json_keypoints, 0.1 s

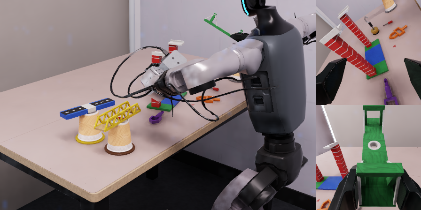R 262 -317 191, 90 44 6, 44 -88 -17, 36. L 239 124 147, 30 -92 -24, -82 -12 -56, 81. Camera -489 1169 564, 55 -75 -37, -80 -60 1
{"right": {"points": [154.4, -369.4, 183.5, 249.8, -292.4, 196.0, 274.5, -341.7, 186.4]}, "left": {"points": [202.5, 234.3, 176.1, 197.7, 117.5, 118.7, 280.5, 130.0, 175.3]}}

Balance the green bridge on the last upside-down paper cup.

{"right": {"points": [137.4, -388.0, 202.8, 247.4, -335.5, 197.0, 257.6, -377.0, 185.3]}, "left": {"points": [202.5, 234.4, 176.1, 197.4, 117.5, 118.5, 280.8, 130.1, 175.5]}}
